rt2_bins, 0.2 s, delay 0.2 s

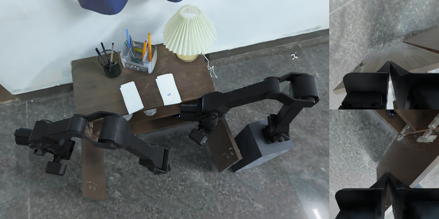R 95 2 -2, 2 -15 -99, 57 -81 14, 0. L 131 556 6, 1 4 -100, 91 -41 -1, 0. Camera -165 266 900, 39 -11 -91, -26 -97 1

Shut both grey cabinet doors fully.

0 132 101 131 142 124 141 255 128 128 128 128 128 128 255
